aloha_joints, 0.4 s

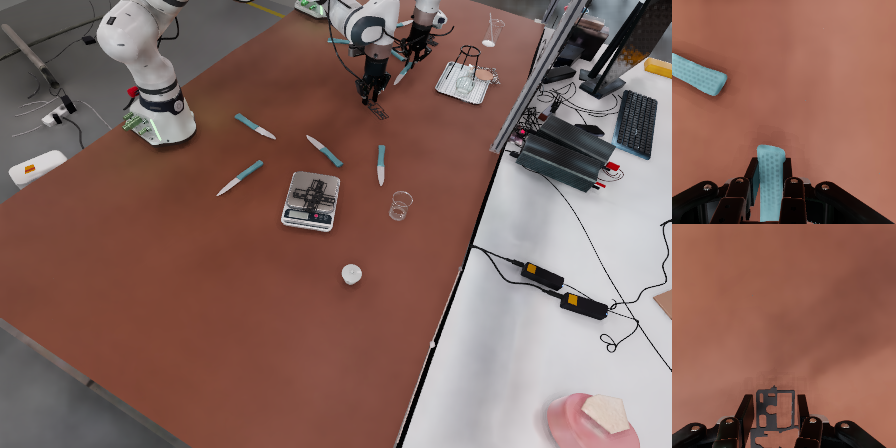R joints 22 45 26 -93 -24 132 -91, 499 -52 52, 1 0 -100, 53 85 0, 40. L joints -34 29 9 -117 -8 143 -106, 535 288 40, -4 1 -100, 100 -4 -4, 23. Camera 866 -1163 848, -21 55 -81, 88 46 8
[-0.585, 0.506, 0.149, -2.043, -0.139, 2.494, -1.857, 0.25, 0.377, 0.787, 0.454, -1.616, -0.421, 2.308, -1.585, 0.45]

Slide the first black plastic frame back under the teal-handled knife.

[-0.599, 0.487, 0.156, -2.086, -0.154, 2.531, -1.914, 0.00, 0.453, 0.909, 0.516, -1.410, -0.486, 2.188, -1.886, 0.00]
